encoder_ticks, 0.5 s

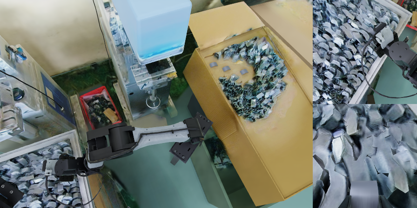R joints 52 158 87 40 9 5, 395 230 -125, 64 57 -52, 67 -75 0, 21. L joints 12 77 97 -85 5 11, 270 271 296, 44 0 -90, 1 -100 0, 98. Camera 0 22 808, 23 -32 -92, -79 -61 1
2635,3845,3035,2502,2145,2107,21,2186,2927,3156,1083,2108,2168,98

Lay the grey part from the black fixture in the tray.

2635,3858,3045,2499,2129,2092,14,2186,2927,3156,1083,2108,2168,98
